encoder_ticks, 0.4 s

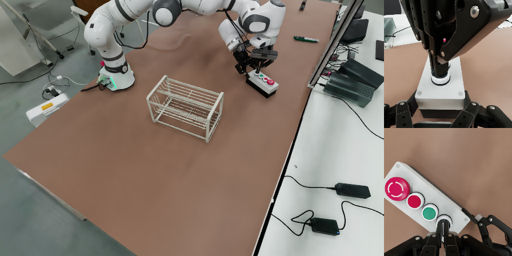R joints 28 60 -1 -52 1 112 102, 691 -145 96, 0 1 -100, -96 -27 0, 7. L joints -43 79 -9 -42 97 160 -99, 670 -138 47, 79 -36 -50, -41 -91 0, 72. Camera 855 -1143 844, -31 50 -81, 87 50 -2
2367,2733,2040,1458,2063,3320,3210,7,1558,2953,1943,1569,3146,3867,920,72

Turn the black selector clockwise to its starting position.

2370,2734,2035,1463,2061,3314,3211,19,1558,2953,1943,1569,3146,3867,919,32
